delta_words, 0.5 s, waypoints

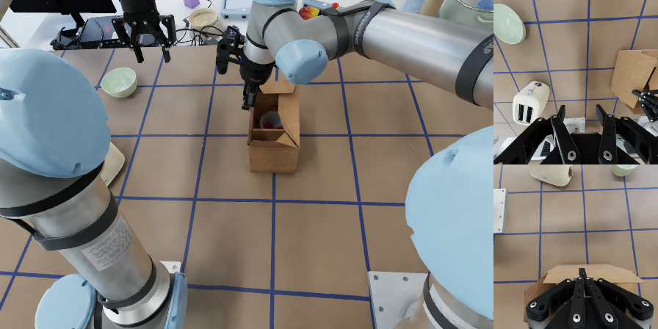R -49 573 509, -26 97 2, 8 0 100, 0. L -270 452 570, -3 95 -30, 100 0 -9, 67. Camera 775, -7 87 49, 100 8 0

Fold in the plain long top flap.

R right 34 down 10 near 4 tipaway 0 close 1 L right 0 tipaway 0 close 1
